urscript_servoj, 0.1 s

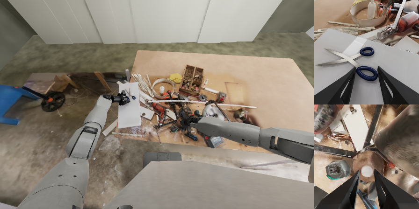R joints -37 -48 91 92 -77 -29 -26, 419 -166 63, 27 17 -95, 51 -86 -1, 37. L joints 25 28 -21 -38 -3 -13 58, 643 347 97, 36 -65 -67, -88 -47 -3, 55. Torso joints -30. Base. Camera 163 58 949, 44 1 -90, 0 -100 -1
servoj([-0.6374, -0.8368, 1.5922, 1.6030, -1.3425, -0.5011, -0.4487]) # right
rq_move(151) # right
servoj([0.4388, 0.4937, -0.3661, -0.6561, -0.0539, -0.2212, 1.0083]) # left
rq_move(100) # left
set_torso([-0.030])
set_base([0.000, 0.000, 0.0000])

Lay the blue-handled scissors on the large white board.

servoj([-0.6375, -0.8362, 1.5916, 1.6080, -1.3425, -0.5011, -0.4487]) # right
rq_move(86) # right
servoj([0.4386, 0.4937, -0.3661, -0.6630, -0.0539, -0.2212, 1.0039]) # left
rq_move(60) # left
